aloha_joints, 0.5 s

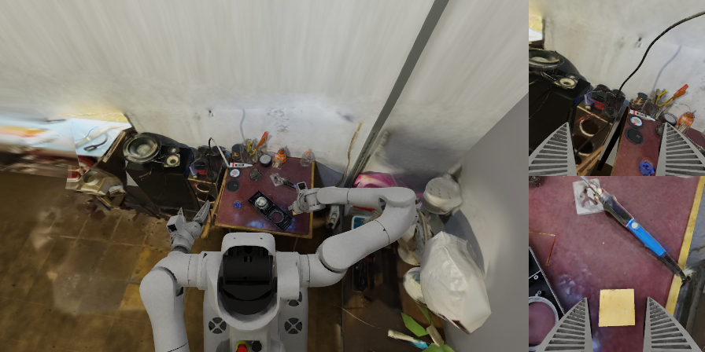R joints 49 -65 -137 -125 117 -18 -42, 443 -210 31, 34 8 -94, 25 -97 0, 74. L joints 123 -14 -13 -167 -25 30 -9, 344 258 235, 92 -3 -39, 11 -94 33, 116. Camera -187 -36 1349, 53 0 -85, 0 -100 1
[2.153, -0.238, -0.231, -2.915, -0.430, 0.529, -0.155, 0.97, 0.848, -1.141, -2.392, -2.177, 2.038, -0.312, -0.739, 0.62]

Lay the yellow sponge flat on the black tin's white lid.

[2.153, -0.238, -0.231, -2.915, -0.430, 0.529, -0.155, 0.99, 0.830, -1.152, -2.370, -2.176, 2.032, -0.320, -0.741, 0.63]
